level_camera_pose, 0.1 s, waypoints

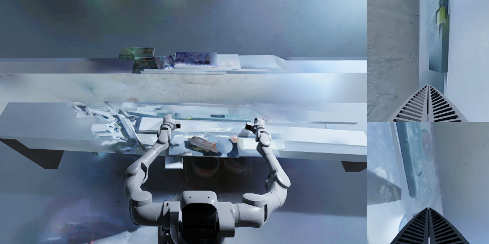R 538 1352 907, 19 57 80, 15 -82 55, 0. L -131 1355 954, 4 56 83, -3 83 -56, 0. Camera 1451, -2 83 55, 100 2 0
R635838477519557580515418555000 L467839488504556583497583444000

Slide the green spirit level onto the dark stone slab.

R636838478519556580514417554000
